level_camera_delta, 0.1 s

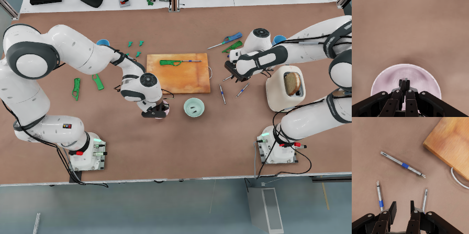R 338 1014 591, -6 100 -5, -66 0 76, 30. L -110 1061 403, 3 100 -3, -100 3 3, 5. Camera 1098, -1 94 33, 100 1 0

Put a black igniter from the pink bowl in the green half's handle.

R553519469505487494501 L496445546503479504495
